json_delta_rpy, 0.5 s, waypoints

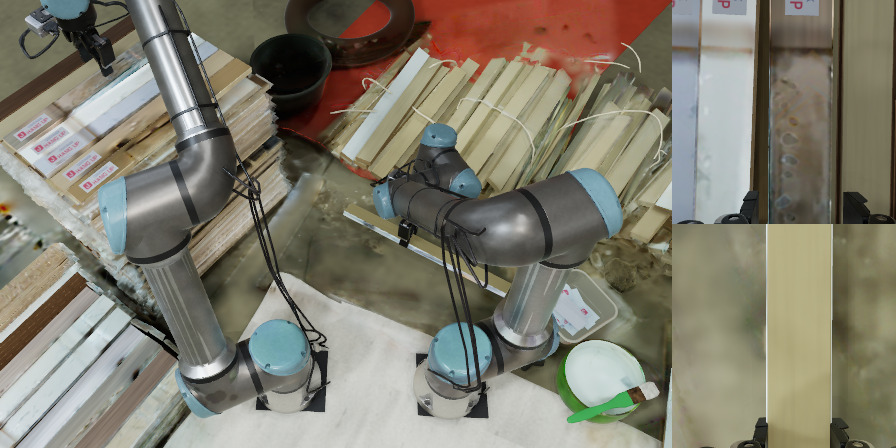R 363 -97 58, -27 15 -95, 82 -47 -31, 42. L 493 577 504, 2 2 -100, 60 80 3, 59. Camera -472 22 1418, 54 4 -84, 4 -100 -2

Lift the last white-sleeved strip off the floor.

{"right": {"position": {"x": 0.9, "y": -0.2, "z": 16.6}, "rotation": {"roll": 5.3, "pitch": 9.4, "yaw": 0.5}, "grip": 0.02}, "left": {"position": {"x": 1.4, "y": 0.1, "z": 15.5}, "rotation": {"roll": 1.9, "pitch": -1.3, "yaw": 0.0}, "grip": 0.83}}
